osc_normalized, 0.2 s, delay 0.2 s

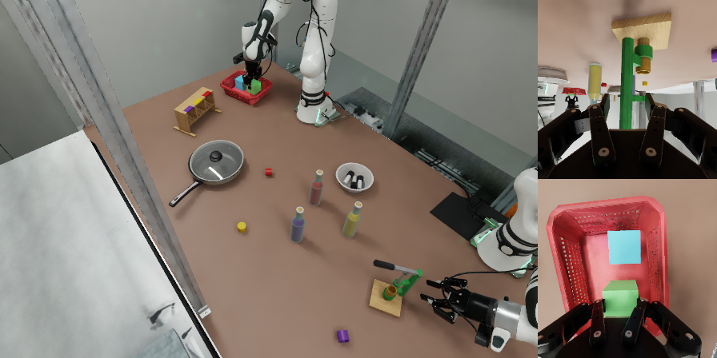R 122 -887 61, -1 0 -100, -98 -22 1, 55. L 410 443 145, 22 -86 -46, 96 27 -3, 51. Camera 1019 443 1100, -39 -52 -76, -80 61 0

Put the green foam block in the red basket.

[0.000, 0.000, 0.000, 0.000, 0.000, 0.000, 0.67, 0.000, 0.000, 0.000, 0.000, 0.000, 0.000, -0.14]
